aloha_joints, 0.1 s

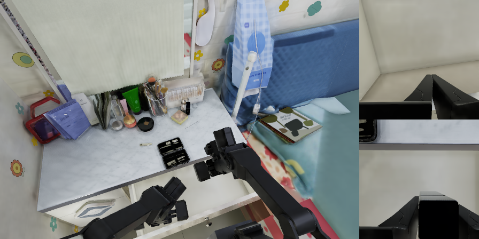R joints 0 71 43 -41 -1 -4, 264 -228 69, 36 2 -93, 7 -100 1, 17. L joints -55 100 49 -38 -2 -51, 160 10 -25, 5 -1 -100, -8 -100 0, 0. Camera 7 -15 747, 60 -16 -79, -26 -97 0
[-0.964, 1.740, 0.854, -0.655, -0.036, -0.887, 0.00, 0.001, 1.232, 0.748, -0.716, -0.019, -0.069, 0.19]

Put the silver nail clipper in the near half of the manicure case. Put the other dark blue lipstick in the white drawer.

[-0.947, 1.729, 0.855, -0.663, -0.036, -0.870, 0.34, 0.017, 1.236, 0.734, -0.697, -0.010, -0.049, 0.00]
